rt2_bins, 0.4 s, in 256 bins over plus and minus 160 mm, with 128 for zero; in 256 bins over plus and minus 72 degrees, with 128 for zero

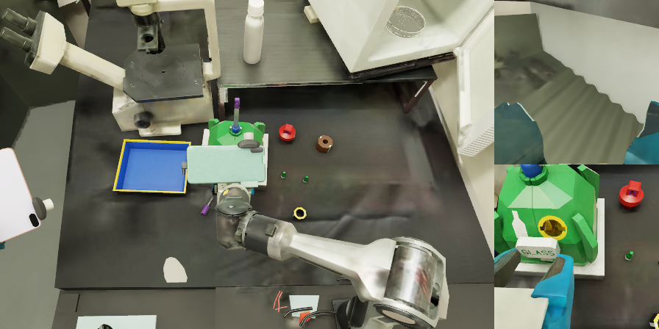R 349 -35 109, 69 -12 -71, -17 -99 0, 43. L 296 472 165, 47 30 -83, -84 -13 -52, 25. Camera -2 10 846, 45 -10 -89, -12 -99 5

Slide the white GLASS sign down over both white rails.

0 128 128 127 128 128 128 185 128 128 128 128 128 128 206
